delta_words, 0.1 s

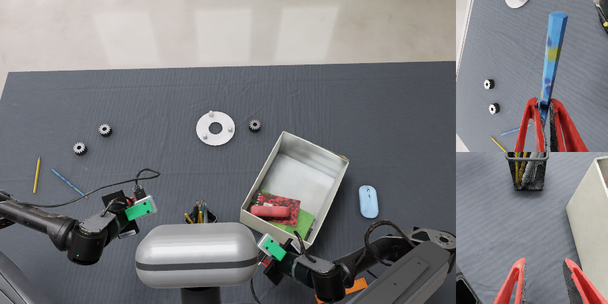R 96 1030 185, -50 76 41, 62 -1 78, 30. L -245 921 292, 14 80 59, 34 52 -78, 6. Camera 1208, 0 90 43, 100 0 0

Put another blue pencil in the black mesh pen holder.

R right 0 tipaway 0 L right 2 down 1 away 1 tipright 1 close 6
